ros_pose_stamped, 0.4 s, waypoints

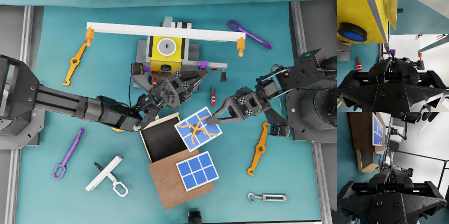R -53 -113 166, -48 87 -11, -20 2 98, 3. L 70 -91 161, 57 -82 0, -1 -1 100, 8. Camera -150 0 778, 20 -1 -98, -2 -100 0
right_pose: {position: {x: -0.0529, y: -0.1127, z: 0.1662}, orientation: {x: 0.245, y: -0.705, z: -0.655, w: 0.114}}
right_gripper: {position: 0.0031}
left_pose: {position: {x: 0.0697, y: -0.0909, z: 0.1607}, orientation: {x: 0.676, y: 0.210, z: 0.216, w: 0.673}}
left_gripper: {position: 0.0080}

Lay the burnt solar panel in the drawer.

right_pose: {position: {x: -0.0688, y: -0.0664, z: 0.1432}, orientation: {x: 0.170, y: -0.784, z: -0.588, w: 0.104}}
right_gripper: {position: 0.0000}
left_pose: {position: {x: 0.0699, y: -0.0880, z: 0.1452}, orientation: {x: 0.686, y: 0.209, z: 0.221, w: 0.661}}
left_gripper: {position: 0.0000}
